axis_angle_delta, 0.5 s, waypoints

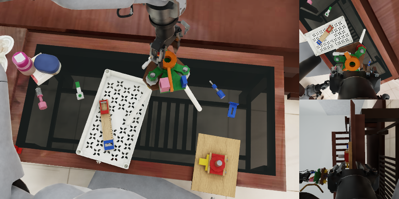R 207 -200 6, 96 28 0, 0 0 -100, 35. L 488 112 315, -12 -18 -98, 97 -21 -8, 66. Camera 120 -5 1193, 26 12 -96, 43 -90 0

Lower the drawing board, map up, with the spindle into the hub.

right position: 1.9 0.8 -0.1; rotation: 0.26 -0.80 -0.55 0.4; gripper: 2.6
left position: 0.0 0.0 0.0; rotation: 0.29 0.82 -0.50 0.1; gripper: 6.7
